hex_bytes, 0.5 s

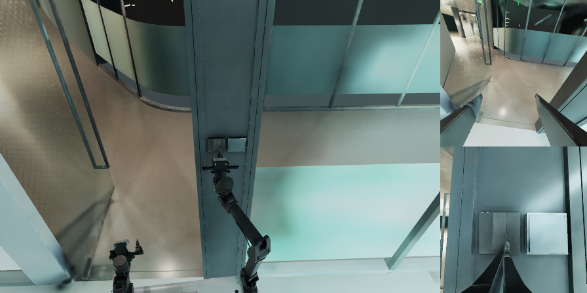R 1 930 1055, -4 -47 88, 100 -1 4, 0. L -478 1379 849, -11 12 99, 99 -11 12, 88. Camera 1510, 0 64 77, 100 0 0

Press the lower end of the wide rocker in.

81DB7A8047F87F97FAFFF800800800800800800000
